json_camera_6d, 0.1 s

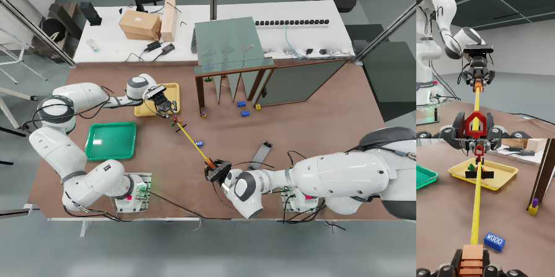R 3 127 853, -51 -46 73, 78 -60 18, 22. L -200 -121 909, 60 75 -29, -80 57 -18, 25. Camera 1051, -2 -32 -95
{"right": {"position": [0.003, 0.127, 0.853], "rotation": [-0.352, -0.659, -0.665, 0.782, -0.597, 0.178], "gripper": 0.022}, "left": {"position": [-0.200, -0.121, 0.909], "rotation": [-0.031, -0.341, -0.939, -0.802, 0.570, -0.181], "gripper": 0.025}}

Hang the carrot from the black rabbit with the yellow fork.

{"right": {"position": [0.003, 0.127, 0.853], "rotation": [-0.352, -0.659, -0.665, 0.782, -0.597, 0.178], "gripper": 0.000}, "left": {"position": [-0.196, -0.120, 0.917], "rotation": [-0.030, -0.347, -0.937, -0.800, 0.571, -0.186], "gripper": 0.000}}
